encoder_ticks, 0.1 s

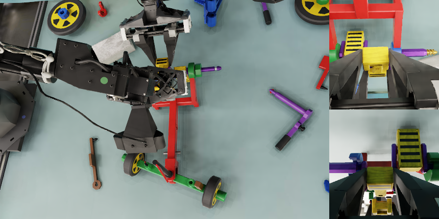R joints -26 45 -30 32 94 56, 120 16 75, -59 -3 -81, 6 -100 0, 27. L joints -5 25 -5 22 74 74, 38 9 105, 39 3 -92, -7 100 0, 27. Camera -244 -205 707, 34 29 -89, 10 -96 -27
1747,2565,1704,2410,3117,2681,27,1989,2329,1994,2293,2887,2885,27

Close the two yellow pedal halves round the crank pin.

1748,2565,1704,2411,3116,2681,15,2007,2324,2014,2279,2861,2900,15
